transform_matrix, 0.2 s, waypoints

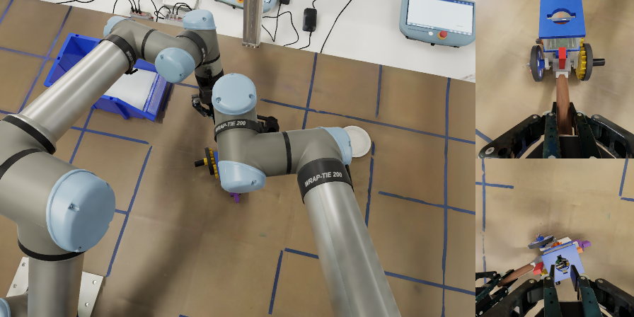R 510 -60 204, 0 0 -100, -99 -10 0, 29. L 642 22 99, -38 -20 -90, -42 91 -3, 23. Camera 256 -122 972, 30 7 -95, 22 -98 0
right matrix: 0.100 -0.995 -0.003 0.510 -0.995 -0.100 -0.003 -0.060 0.002 0.003 -1.000 0.204; gripper: 0.029
left matrix: -0.823 -0.423 -0.379 0.642 -0.372 0.906 -0.202 0.022 0.429 -0.025 -0.903 0.099; gripper: 0.023

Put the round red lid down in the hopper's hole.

right matrix: 0.100 -0.995 -0.004 0.513 -0.995 -0.100 -0.006 -0.145 0.005 0.004 -1.000 0.186; gripper: 0.030
left matrix: -0.827 -0.423 -0.371 0.642 -0.373 0.906 -0.201 0.022 0.421 -0.028 -0.907 0.098; gripper: 0.000
